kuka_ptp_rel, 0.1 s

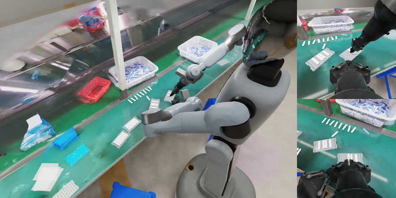R joints 24 37 -86 111 116 -18 44, 477 -167 21, 43 13 -89, 27 -96 0, 8. L joints -3 -72 82 -105 -92 -4 -64, 441 -128 11, 68 -36 -64, -47 -88 -1, 0. Camera -13 731 1016, 43 -55 -72, -79 -61 0

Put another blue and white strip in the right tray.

R: PTP_REL {A1 0.12, A2 -0.06, A3 0.08, A4 0.09, A5 0.08, A6 -0.15, A7 0.02}
R: GRIP(22.7)
